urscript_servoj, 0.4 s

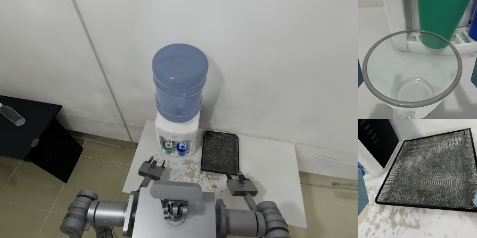R joints 63 -76 62 122 -29 -31 -130, 309 -336 185, 87 25 -44, 12 -95 -30, 82. L joints -69 -92 142 -97 74 41 -67, 401 158 92, 88 -22 -42, -25 -97 0, 82. Camera -104 -18 1386, 55 3 -83, 7 -100 0
servoj([1.0926, -1.3231, 1.0757, 2.1352, -0.4988, -0.5461, -2.2686]) # right
rq_move(0) # right
servoj([-1.2090, -1.6028, 2.4822, -1.6866, 1.3000, 0.7191, -1.1732]) # left
rq_move(0) # left

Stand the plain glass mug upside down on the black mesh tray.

servoj([1.1074, -1.3285, 1.0708, 2.1287, -0.4077, -0.5137, -2.2028]) # right
servoj([-1.2470, -1.6212, 2.4458, -1.5966, 1.3319, 0.6734, -1.2402]) # left
rq_move(19) # left
